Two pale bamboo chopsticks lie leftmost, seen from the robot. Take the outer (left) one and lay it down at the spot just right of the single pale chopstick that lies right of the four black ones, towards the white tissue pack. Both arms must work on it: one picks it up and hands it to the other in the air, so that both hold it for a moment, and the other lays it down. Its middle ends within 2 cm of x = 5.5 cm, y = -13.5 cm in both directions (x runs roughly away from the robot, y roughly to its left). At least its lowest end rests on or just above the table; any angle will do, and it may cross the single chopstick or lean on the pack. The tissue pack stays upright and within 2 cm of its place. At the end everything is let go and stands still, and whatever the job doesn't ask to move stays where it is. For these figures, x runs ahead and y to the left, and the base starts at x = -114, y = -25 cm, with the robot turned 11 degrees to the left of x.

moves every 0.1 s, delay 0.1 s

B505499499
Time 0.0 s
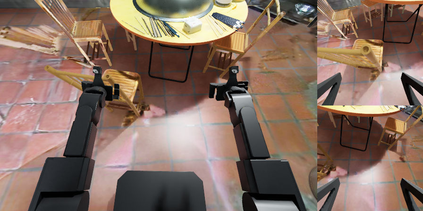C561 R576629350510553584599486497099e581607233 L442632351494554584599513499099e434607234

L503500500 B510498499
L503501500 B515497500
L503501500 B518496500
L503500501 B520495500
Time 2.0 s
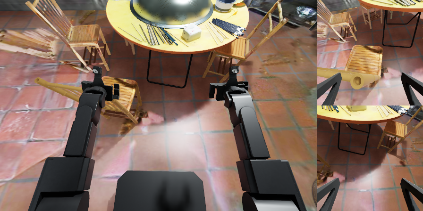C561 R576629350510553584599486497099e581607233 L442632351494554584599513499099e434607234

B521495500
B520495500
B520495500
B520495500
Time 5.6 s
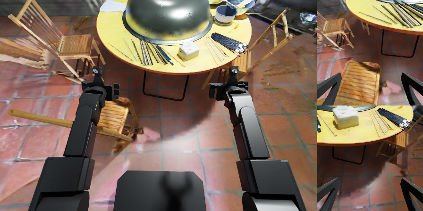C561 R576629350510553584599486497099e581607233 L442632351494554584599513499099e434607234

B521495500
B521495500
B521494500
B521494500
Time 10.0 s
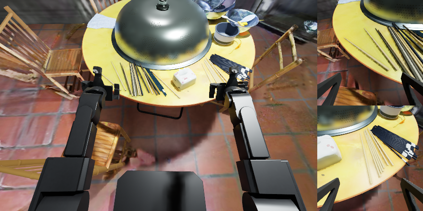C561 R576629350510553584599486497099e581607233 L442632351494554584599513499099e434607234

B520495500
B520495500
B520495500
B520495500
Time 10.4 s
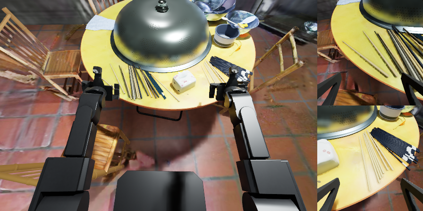C561 R576629350510553584599486497099e581607233 L442632351494554584599513499099e434607234

B520495500
B520495500
B520495500
B521495500
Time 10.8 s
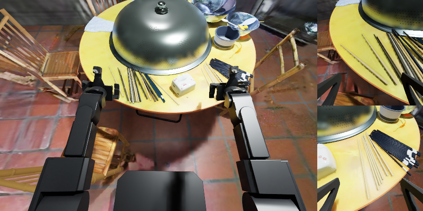C561 R576629350510553584599486497099e581607233 L442632351494554584599513499099e434607234

B521495500
B521495500
B521495500
B520495500
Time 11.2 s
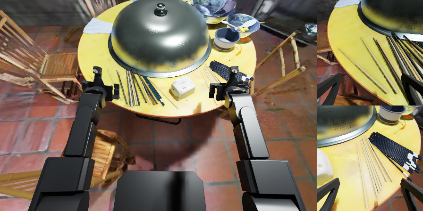C561 R576629350510553584599486497099e581607233 L442632351494554584599513499099e434607234

B520495500
B520495500
B520495500
B520495500
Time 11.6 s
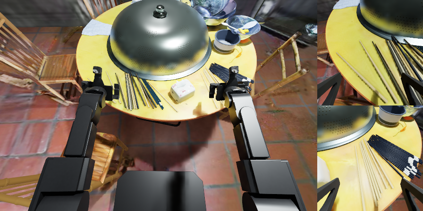C561 R576629350510553584599486497099e581607233 L442632351494554584599513499099e434607234

B520495500
B520495500
B520495500
B521495500
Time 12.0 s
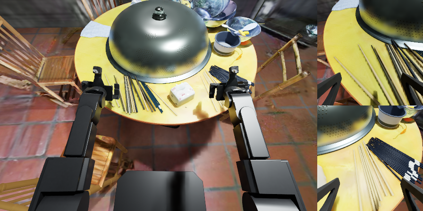C561 R576629350510553584599486497099e581607233 L442632351494554584599513499099e434607234

B521495500
B521494500
B521494500
B520494500
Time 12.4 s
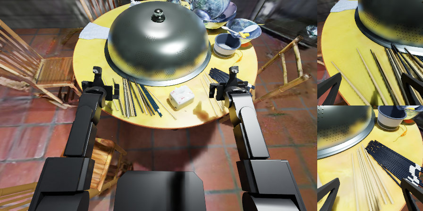C561 R576629350510553584599486497099e581607233 L442632351494554584599513499099e434607234

B520495500
B520495500
B520495500
B520495500
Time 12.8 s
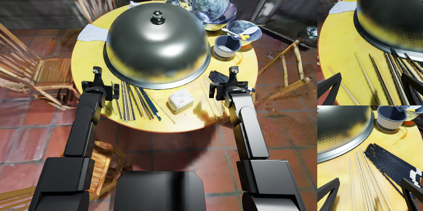C561 R576629350510553584599486497099e581607233 L442632351494554584599513499099e434607234

B520495500
B520495500
B516496500
B511497500
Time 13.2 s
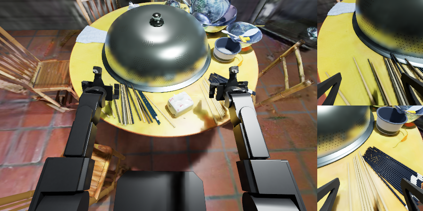C561 R576629350510553584599486497099e581607232 L442632351494554584599513499099e434607233

B506498500
hold
hold
hold
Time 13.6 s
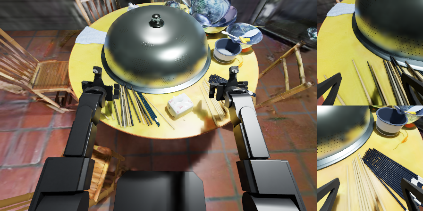C561 R576629350510553584599486497099e581607233 L442632351494554584599513499099e435607234

L498502495498496499493
L497504491497492497493
L497504487496488495484
L496506481494485494488
L495506480494484494482
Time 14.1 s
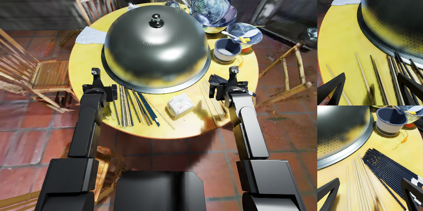C561 R576629350510553584599486497099e581607233 L440635347484562577599509514079e440609233

L494504481494483493489
L494504481494483493482
L493505481495483494488
L493507481494484494481
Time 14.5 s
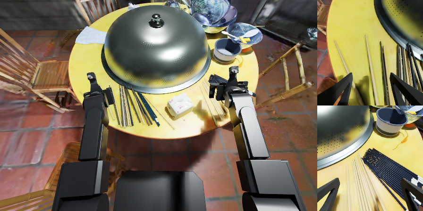C561 R576629350510553584599486497099e581607233 L437639339472571565593503537054e448610231

L494509481493483493489e509501500
L494509483494483494482e505500504
L497509488495486495489
L500507493496492496494
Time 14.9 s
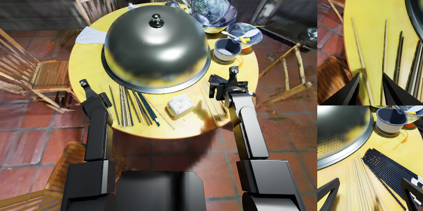C561 R576629350510553584599486497099e581607233 L432643331464579549581501558029e453610231

L503507497497493496500
L497506497497491497500e496500508
L498508496497492497500e493499509
L501506499497496498500
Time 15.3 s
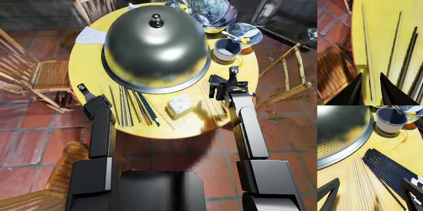C561 R576629350510553584599486497099e581607233 L433646328463583541574500567029e455610233

L499503500498496498500
L499503502499496498500
L499505502498495498500e493499510
L499507500497494498500e491499511
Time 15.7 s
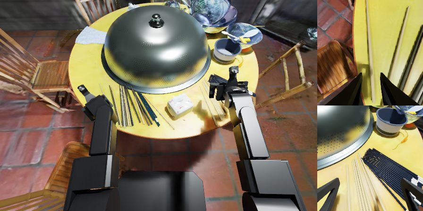C561 R576629350510553584599486497099e581607233 L432649326463586535568499573029e453610235

L500504503
L500500504
L501500503
L501499503
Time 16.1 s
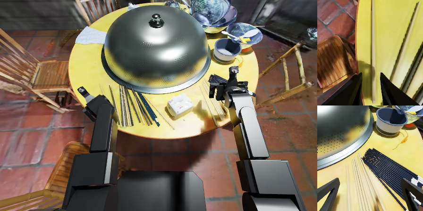C561 R576629350510553584599486497099e581607233 L432650326463587533567501574029e452610236

L501499503
L499498503
L499499502
hold
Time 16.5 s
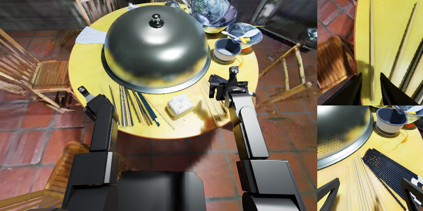C561 R576629350510553584599486497099e581607233 L432649327463587534567500574029e452610237

hold
hold
L499503502
L497505504
L496504504
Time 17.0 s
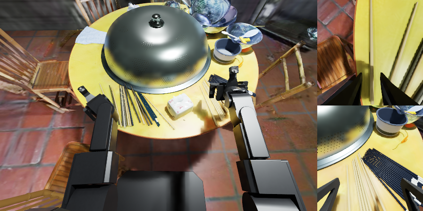C561 R576629350510553584599486497099e581607233 L433650328463587533568500574029e452609238

L495504503500499500496
L494505503e489499505
L495506502e487499505
L492504503
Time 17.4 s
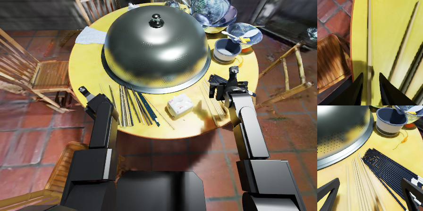C561 R576629350510553584599486497099e581607233 L431652329463587533567500574026e450609239

L498506503
L500506503
L500507502
L499508501
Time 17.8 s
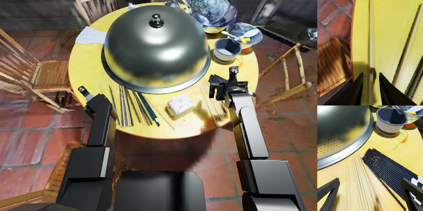C561 R576629350510553584599486497099e581607233 L430654330463587534567500574026e448609240

L499507501
L500506500e494499503
L500505500e493499503
L496502500
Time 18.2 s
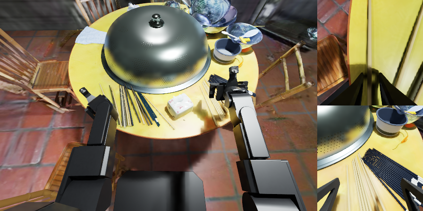C561 R576629350510553584599486497099e581607233 L430656331463587533567500574026e447609241

L499504500
L500500500
L500500500
hold
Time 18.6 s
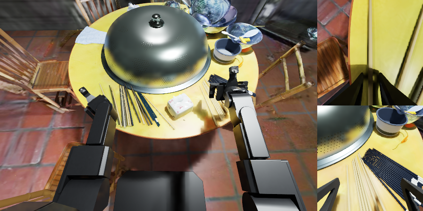C561 R576629350510553584599486497099e581607233 L430656331463587533567500574026e446608241

hold
hold
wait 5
L500500500501500500475
L500500500501500500475
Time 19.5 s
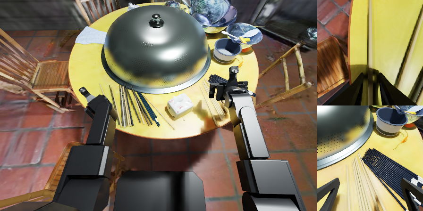C561 R576629350510553584599486497099e581607233 L430656331463587533567500574012e446608241

L500500500500500500488
L500500499500500500495
L500500500501500500495
L500500500501500500495
R492497495498498502495 L501492498
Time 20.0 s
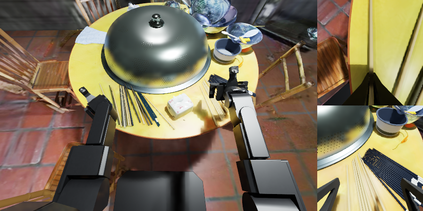C561 R576629350509554583599486498098e581607232 L430656331463587533567500574006e446608241

R483492491496497505495 L502483498
R473484489496495507488 L506471499504503499495
R466483486495494508491 L510468497506505497496
R466486487496494508495 L508473494505505498496
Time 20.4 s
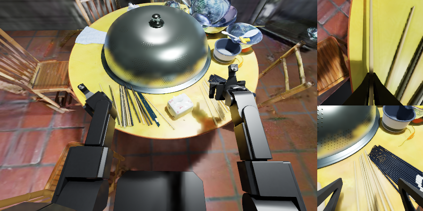C561 R568625346500562579600495504085e580607232 L433647330468587537569495572006e445609238

R464488488496494508491 L513477492507507496496
R463490487494494508491 L519477491509509494496
R465490490496494508495 L518481488508508494496
R463489490496494508491 L520483488508508494496
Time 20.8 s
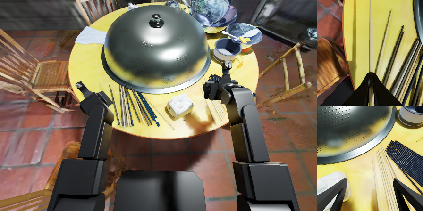C561 R556622342488568572599505512073e576608232 L440640327480585548576483562006e444609230

R463490489494494508491 L524482489509509493496
R464489492497494508495 L522485488508508495496
R463489494497494508491 L523489487507508494496e497500476
R462490492495494509491 L528489487508509492496e498499475
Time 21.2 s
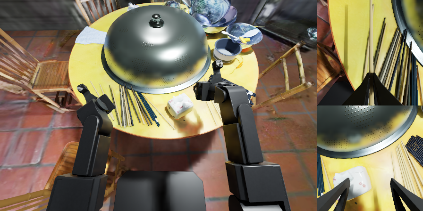C561 R545621338477572566597515517062e571609233 L448636324493582557580471552006e444610223

R464488495496495508495 L523490487507508495496
R463486497497495508491 L523492485507507495496
R461487497496494509491 L528492486509509493496
R465489497496495508495e496499513 L526494485507508494496
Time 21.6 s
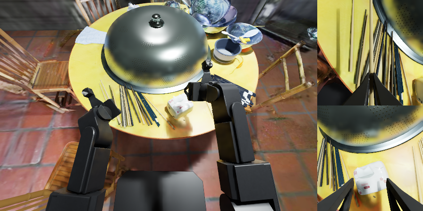C561 R532619335465574557594527522046e567609235 L458632320507574566583459538006e444609214

R464490498496495508496e498498515 L524497483506507494496
R463492496496492507500 L529494486508509492496
R470495498496494506500 L525497485506508494496e496496481
R466498498495495507500 L526499484505507494496
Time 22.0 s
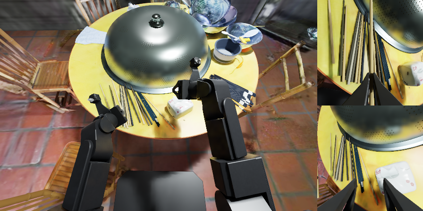C561 R520617333454573550589538526042e564609239 L468631314521567571582449524006e443608206

R458500496493494509500e496497517 L529496485507509493496
R462500497493494508500e503496519 L524498485506508494496
R467503498495493504500 L523501484506508494496
R471507499493494506500 L527500485507509493496
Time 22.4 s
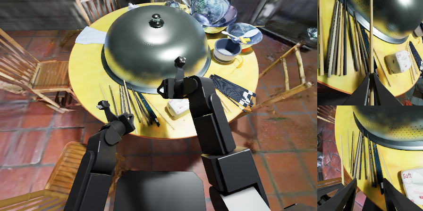C561 R504616331440571538580552529042e561608244 L481628310538554575578437505006e442606199

R470508498493495506500e499496516 L523505484504508495496
R467507500494495506500e500495519 L516509486502506496496
R472507501496494504500 L511508490501504497496
R479511502495496503500 L509508491500503498496
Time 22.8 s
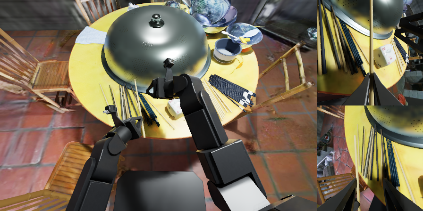C561 R494618331433568530574560530042e560607249 L487628307546547575575434496006e441605197

R481511500495497503500e502496514 L509507491500503498496
R481505500497497503500e505495515 L506507492
R489505502499496501500 L502508494
R496508503 L501506495
